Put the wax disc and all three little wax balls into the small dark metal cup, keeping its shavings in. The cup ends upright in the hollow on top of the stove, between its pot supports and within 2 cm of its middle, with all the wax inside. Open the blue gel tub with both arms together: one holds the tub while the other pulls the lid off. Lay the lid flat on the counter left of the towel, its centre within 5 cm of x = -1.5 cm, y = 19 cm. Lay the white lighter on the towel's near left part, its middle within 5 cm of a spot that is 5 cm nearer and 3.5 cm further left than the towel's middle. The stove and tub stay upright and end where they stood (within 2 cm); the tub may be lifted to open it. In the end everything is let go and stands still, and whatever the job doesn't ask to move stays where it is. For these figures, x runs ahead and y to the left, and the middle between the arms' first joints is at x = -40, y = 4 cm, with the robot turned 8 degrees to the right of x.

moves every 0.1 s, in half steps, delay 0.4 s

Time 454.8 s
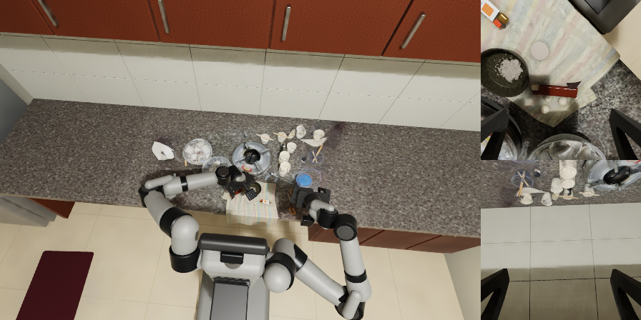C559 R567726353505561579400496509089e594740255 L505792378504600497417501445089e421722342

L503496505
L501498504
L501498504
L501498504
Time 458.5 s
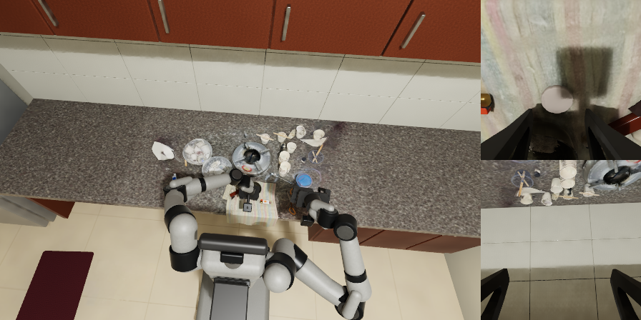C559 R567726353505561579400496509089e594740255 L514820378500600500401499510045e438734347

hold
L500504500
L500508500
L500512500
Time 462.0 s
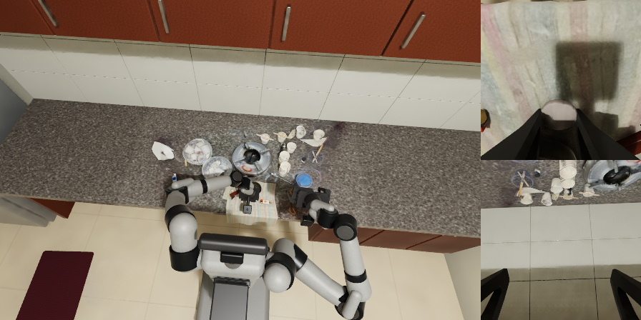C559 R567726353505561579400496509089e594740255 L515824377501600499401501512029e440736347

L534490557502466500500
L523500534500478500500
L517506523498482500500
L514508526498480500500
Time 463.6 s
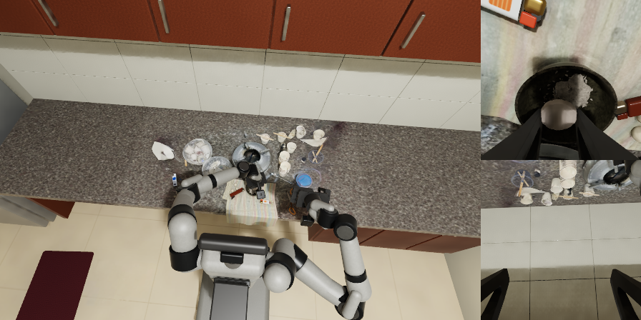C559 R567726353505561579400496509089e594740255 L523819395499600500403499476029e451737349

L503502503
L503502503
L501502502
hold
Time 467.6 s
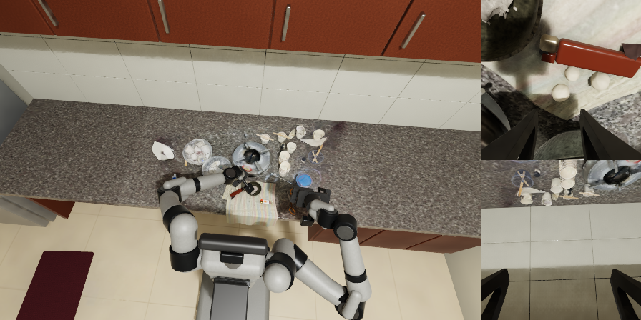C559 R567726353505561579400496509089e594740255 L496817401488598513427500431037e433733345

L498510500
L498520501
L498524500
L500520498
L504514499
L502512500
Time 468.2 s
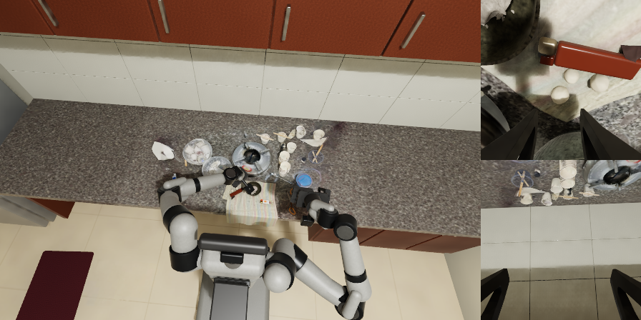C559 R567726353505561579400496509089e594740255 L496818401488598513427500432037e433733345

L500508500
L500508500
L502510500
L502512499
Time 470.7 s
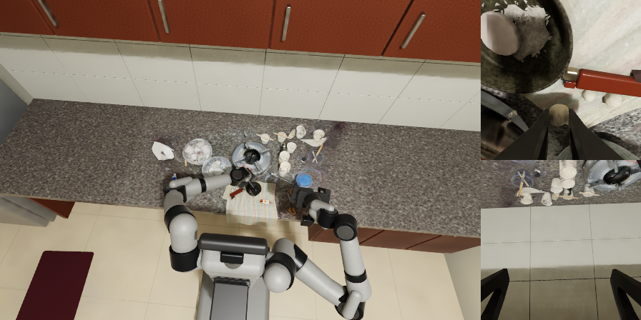C559 R567726353505561579400496509089e594740255 L507816399489598513424500435016e439735347

L525502492500506502490
L518502494500504502504
L507506496e514492503
L502508499498502501490e509492504
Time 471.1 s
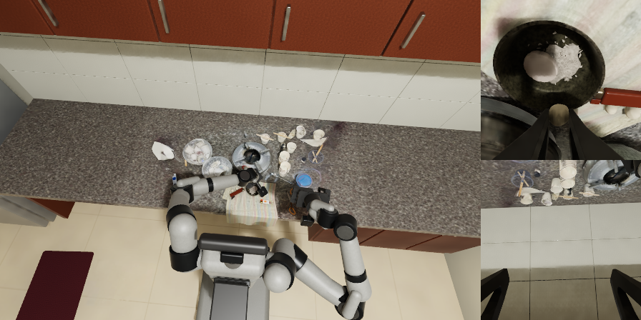C559 R567726353505561579400496509089e594740255 L516815398490598515420501439016e445736348

L500506502
L505502505500500498504
L506504501
L504506501500500500490
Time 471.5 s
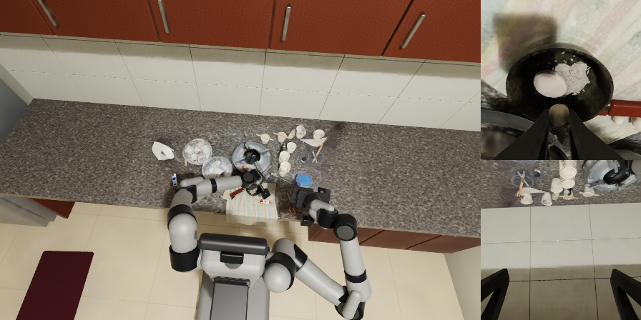C559 R567726353505561579400496509089e594740255 L519818396489598514419500441016e448736349

L504504501
L504500501500500500514
L502496500500502500508
L502496500500502500506
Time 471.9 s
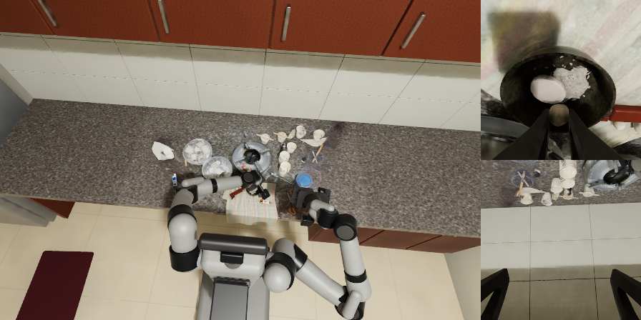C559 R567726353505561579400496509089e594740255 L519819397489598514419499441016e449736349

L501496502
L501496502
hold
hold
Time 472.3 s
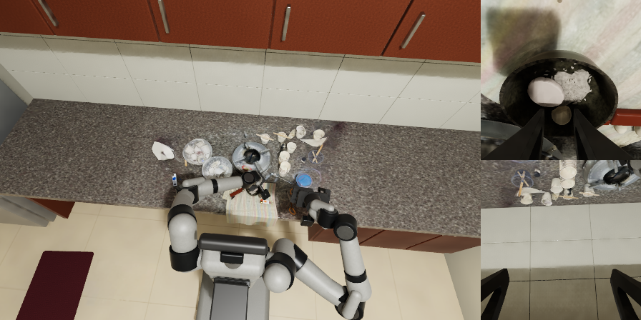C559 R567726353505561579400496509089e594740255 L519820396489598514419499441025e450737349

hold
hold
hold
L496482499
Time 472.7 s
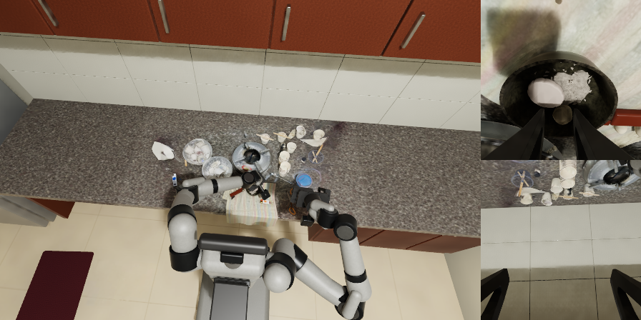C559 R567726353505561579400496509089e594740255 L519820396489598514419499442025e449736349

L490466498
L462464495495504497500
L430478491489506493500
L425492494492504498500
L430492493492504498500
L438484485489508493500
L445484491492506492500
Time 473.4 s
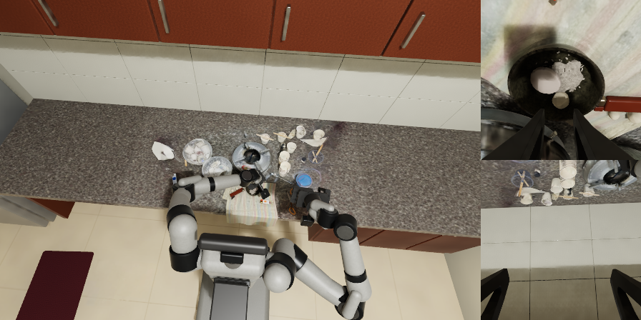C559 R567726353505561579400496509089e594740255 L517814395492599512417500445025e445734349

L433488496493502496500
L443488488493506494500
L448486492493506494500
L462490497495502497500
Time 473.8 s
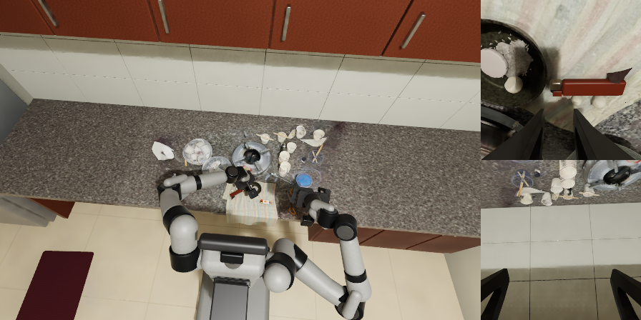C559 R567726353505561579400496509089e594740255 L504812393496600505414499449025e433729346

L484508498
L499520498
L501524496
L499526496
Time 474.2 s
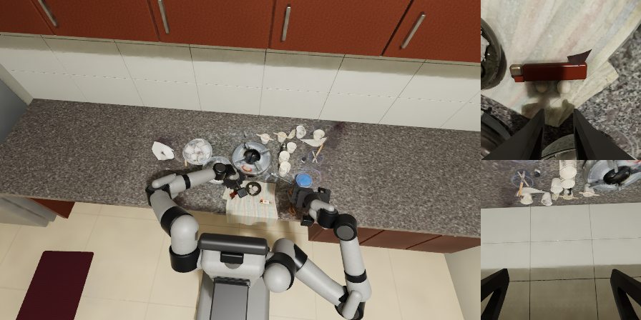C559 R567726353505561579400496509089e594740255 L493810392498600500412499452025e425725343

L503520497
L503516497
L501516496
L501516496
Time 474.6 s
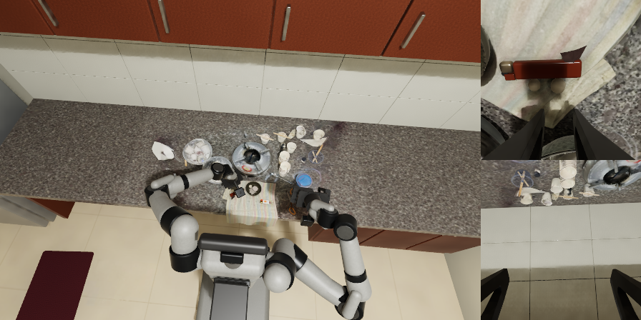C559 R567726353505561579400496509089e594740255 L492813392499600500412499452025e424726343

L501516496
L501514496
L501510496
L501508496
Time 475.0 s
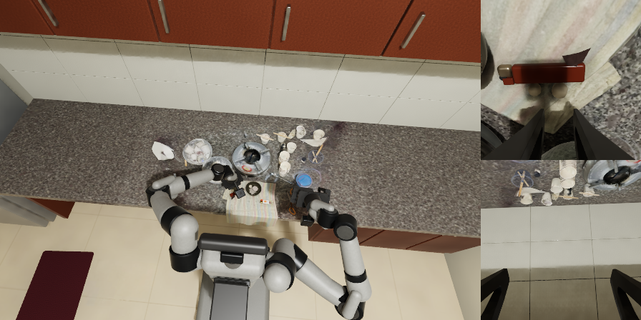C559 R567726353505561579400496509089e594740255 L492815392499600500412500452025e425727343

L501506496
L501506494
L501504496
L499504496
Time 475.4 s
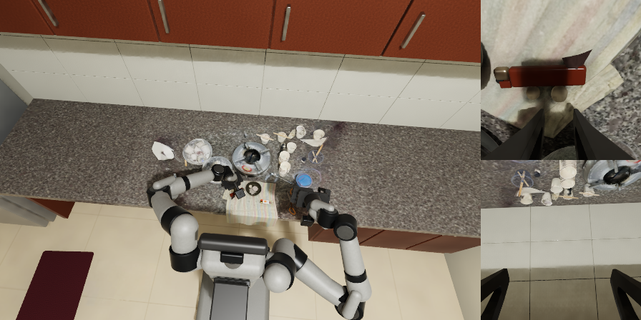C559 R567726353505561579400496509089e594740255 L492816392499600500412500452025e425728343

L499504496
L499504496
hold
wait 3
L500510500
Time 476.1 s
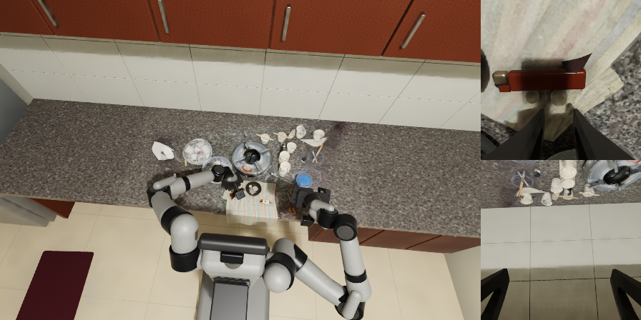C559 R567726353505561579400496509089e594740255 L492817391500600500412500452025e425728343

L500518500
L500522498
L502518499
L504512499
L502512499
L502508499
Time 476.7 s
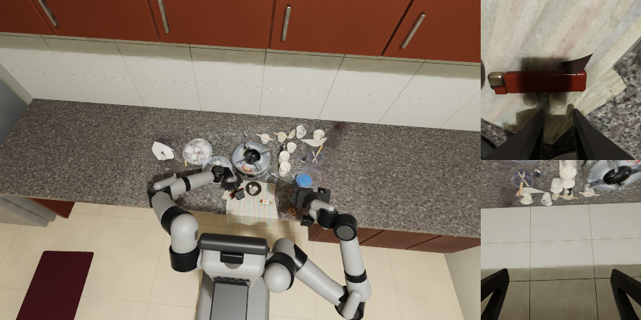C559 R567726353505561579400496509089e594740255 L492819392500600500412500452025e426729343

L502508499
L502510500
L502510499
L502506499500500500485
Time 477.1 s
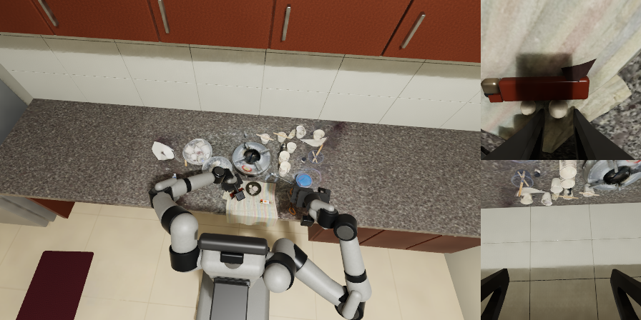C559 R567726353505561579400496509089e594740255 L492822392500600500412500452025e426731343

L502502500500500500485
L502502500500500500494
L502502500500500500495
L502502500500500500495
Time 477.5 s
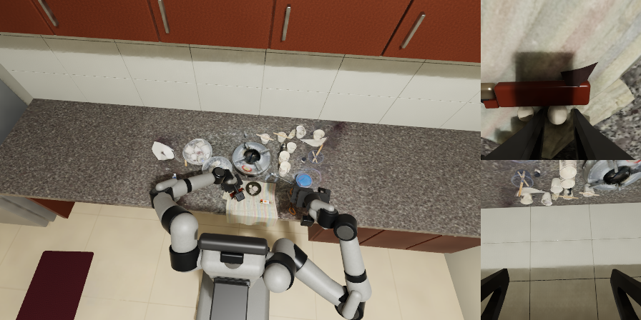C559 R567726353505561579400496509089e594740255 L492823391500600500412500452020e427732343

L500502500500500500495
L500500500500500500505
hold
hold
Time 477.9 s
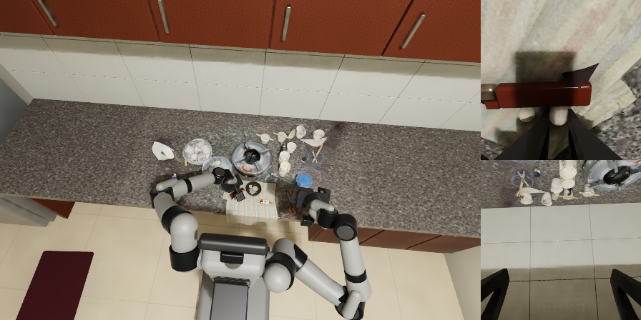C559 R567726353505561579400496509089e594740255 L492823391500600500412500452015e427731343

hold
L498478501
L497456505
L526454504
L550462504
L568470498500498500500
L579478498
L576486502500498498500
L579492506500496500500
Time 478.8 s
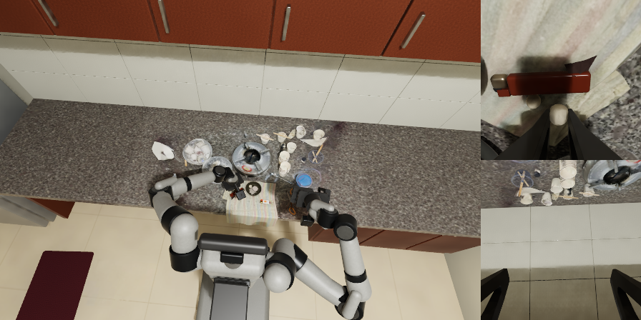C559 R567726353505561579400496509089e594740255 L494819392499600500412499452015e428730344

L549496503
L545496501
L542496504500498500500
L544496504
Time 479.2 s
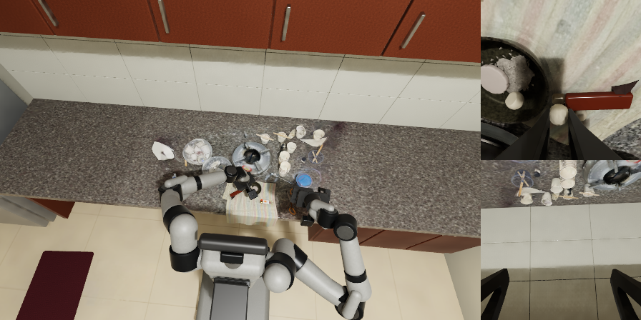C559 R567726353505561579400496509089e594740255 L509816392500600501413500451015e436732347

L543494500498498500500
L533496502
L520496503
L512504503
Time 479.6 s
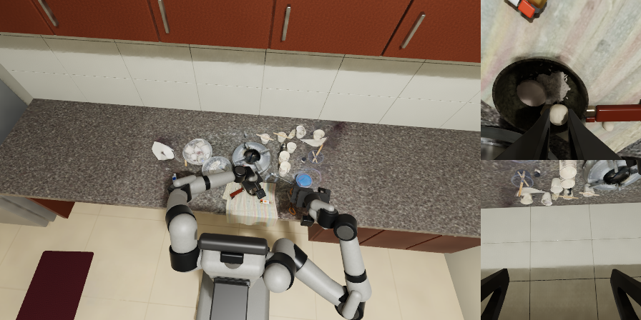C559 R567726353505561579400496509089e594740255 L518816392500600501413500451015e443735348

L503510503
L501510502
L504508501
L504506501
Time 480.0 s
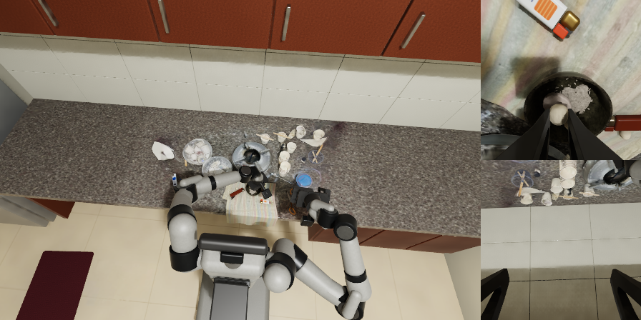C559 R567726353505561579400496509089e594740255 L525816392500600500413500450015e448736349

L504506501
L505506503
L506504501
L504500501500500498514
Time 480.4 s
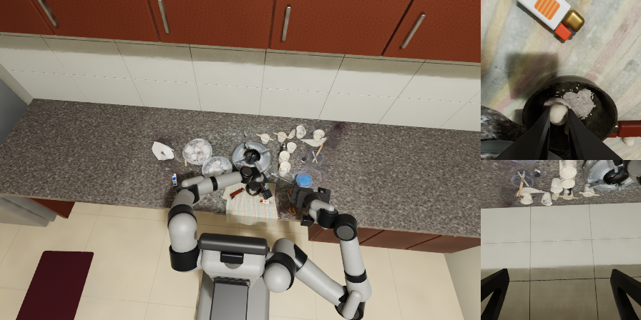C559 R567726353505561579400496509089e594740255 L525818392499600500414499449015e450737349

L503498503500500498508
hold
L501496502
L501496502
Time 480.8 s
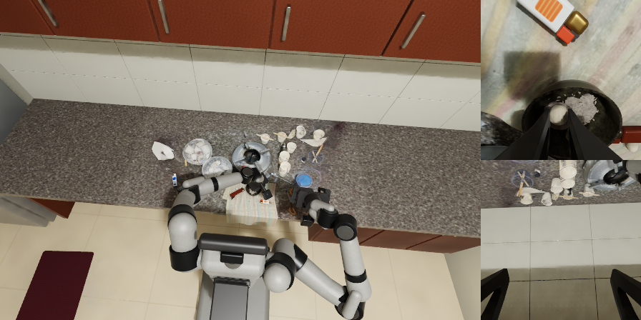C559 R567726353505561579400496509089e594740255 L525820392499600500414499449017e451738349

L501496502
hold
hold
hold
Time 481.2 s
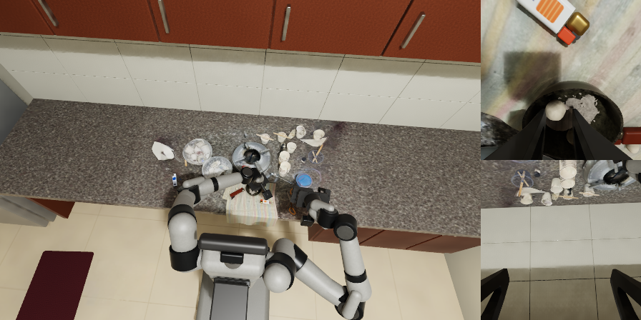C559 R567726353505561579400496509089e594740255 L525820392499600500414499449023e451738349

hold
hold
hold
hold
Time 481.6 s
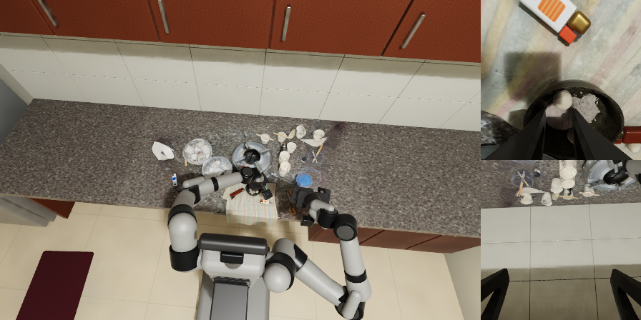C559 R567726353505561579400496509089e594740255 L525820392500600500414500449023e451738349

L496484499
L492466500
L462466503494498499506
L431476506490494498506
L426492507490494500500
L429494504490496500500
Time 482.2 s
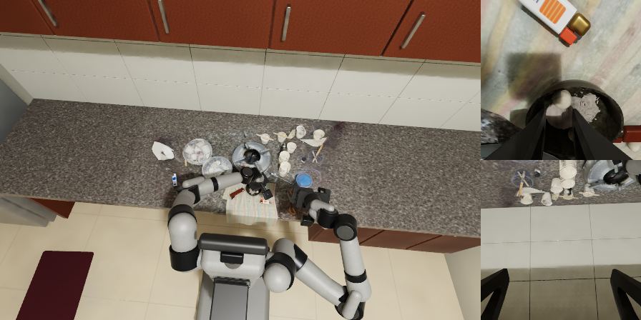C559 R567726353505561579400496509089e594740255 L526818392501600500413501450023e450738349

L432486500489496495500
L442484503491496496500
L435488507492496498500
L442488501491498496500
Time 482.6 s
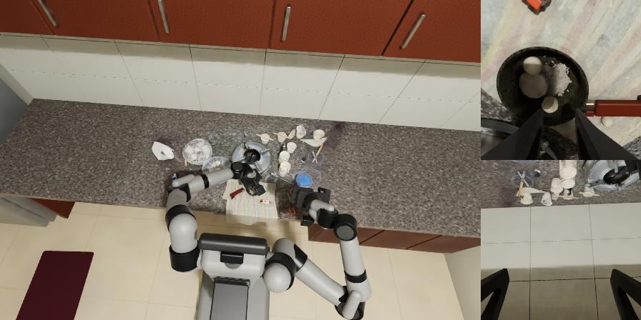C559 R567726353505561579400496509089e594740255 L515814394504600495415500447028e441734348

L446486502493498496500
L458492502494498499500
L484508498
L497522497
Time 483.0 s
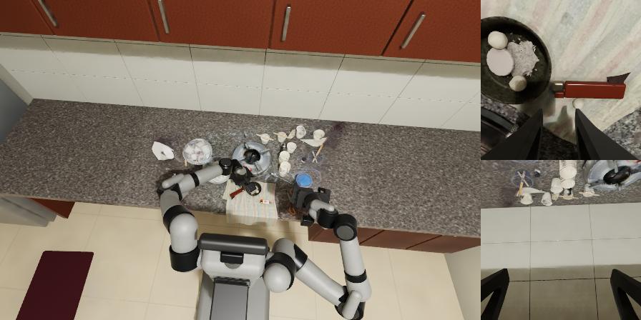C559 R567726353505561579400496509089e594740255 L505811394508599489416500446028e433732346

L500526498
L501524496
L503518497
L503516497
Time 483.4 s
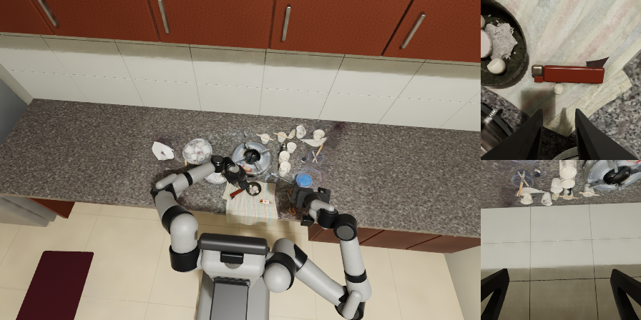C559 R567726353505561579400496509089e594740255 L498810395509599486416500446028e429730345

L501516496
L500516498
L500516498
L503514497
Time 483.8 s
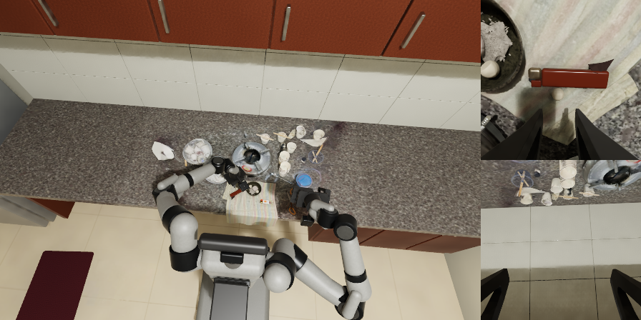C559 R567726353505561579400496509089e594740255 L498814395509599486416500445028e430732345

L503508497
L500504498
L500504498
L500504498
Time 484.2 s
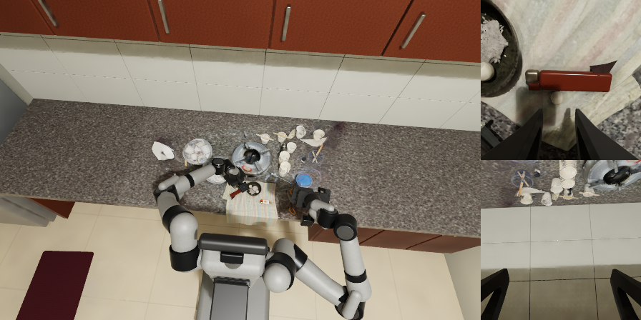C559 R567726353505561579400496509089e594740255 L498817395509599486416500445028e430733345

L500504498
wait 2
L500512500
L500520502
L502522499
L504516501
L504510501
L502510500
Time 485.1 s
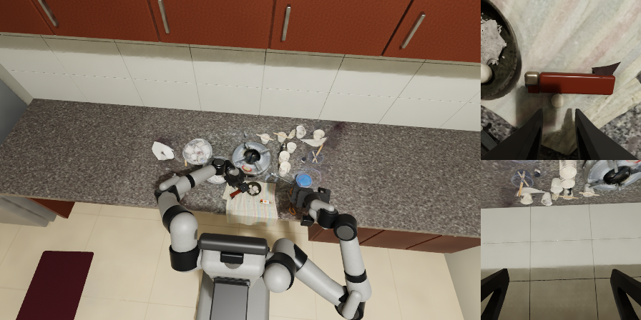C559 R567726353505561579400496509089e594740255 L498819395509599486416500445028e431734345

L502506500
L502506500
L501508502
L501510502
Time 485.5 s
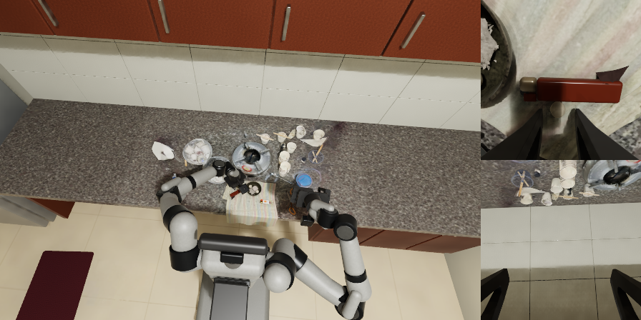C559 R567726353505561579400496509089e594740255 L498822394509599485416500445028e432736345

L500504500500500500480
L502500500500500500480
L500500498500500500491
hold
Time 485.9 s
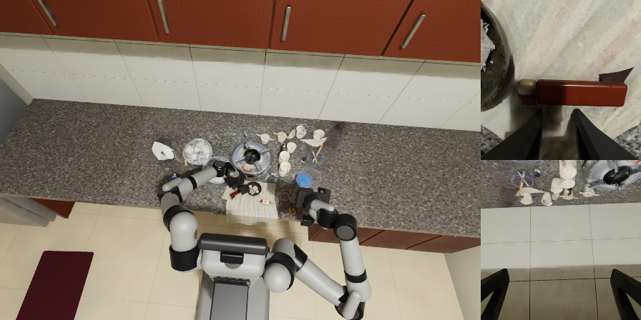C559 R567726353505561579400496509089e594740255 L498824395509599485416500445028e433737345

hold
hold
L498500500500498500504
hold
